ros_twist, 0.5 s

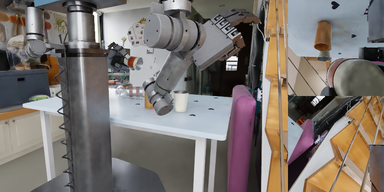R 251 -448 323, 94 -2 -35, 2 100 0, 162, tips -100 4 163, -213 -171 119, -193 -197 119, -51 -80 41, -35 -102 42. L 457 112 258, -24 -91 -33, 65 10 -75, 42, tips -106 45 149, -133 113 134, -98 119 139, -47 84 39, -29 104 40. Camera -530 -624 281, 83 53 -19, 54 -84 -1

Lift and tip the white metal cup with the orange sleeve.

right_twist: {linear: {x: 0.000, y: 0.000, z: 0.000}, angular: {x: 0.00, y: 0.00, z: 0.00}}
right_gripper: {position: 0.162}
right_thumb: {thumb_x: 0.000, thumb_y: 0.000, thumb_z: 0.000}
right_index: {index_x: 0.000, index_y: 0.000, index_z: 0.000}
right_middle: {middle_x: 0.000, middle_y: 0.000, middle_z: 0.000}
right_ring: {ring_x: 0.000, ring_y: 0.000, ring_z: 0.000}
right_little: {little_x: 0.000, little_y: 0.000, little_z: 0.000}
left_twist: {linear: {x: -0.009, y: -0.049, z: 0.046}, angular: {x: -0.37, y: 0.14, z: 0.13}}
left_gripper: {position: 0.032}
left_thumb: {thumb_x: 0.000, thumb_y: 0.000, thumb_z: 0.000}
left_index: {index_x: 0.000, index_y: 0.000, index_z: 0.000}
left_middle: {middle_x: 0.001, middle_y: -0.002, middle_z: -0.002}
left_ring: {ring_x: 0.000, ring_y: 0.000, ring_z: 0.000}
left_little: {little_x: 0.000, little_y: 0.000, little_z: 0.000}
